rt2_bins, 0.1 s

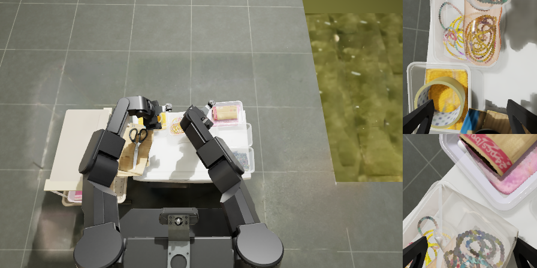R 593 -53 80, 29 -8 -95, -66 -73 -14, 87. L 569 131 145, 8 -33 -94, -99 -15 -3, 76. Camera 19 -44 1311, 38 -1 -92, 0 -100 1

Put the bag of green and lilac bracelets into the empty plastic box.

0 128 128 129 128 128 128 31 128 128 128 128 128 128 62
